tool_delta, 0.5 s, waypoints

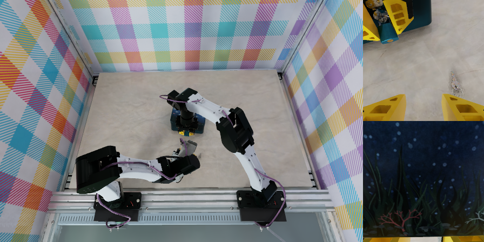R 3 903 467, -1 99 -14, 99 -1 -13, 24. L 7 895 356, 30 64 71, 90 5 -43, 34. Camera 966, -2 86 51, 100 3 0

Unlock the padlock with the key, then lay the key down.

R500500500500500500484 L506538514506511491499
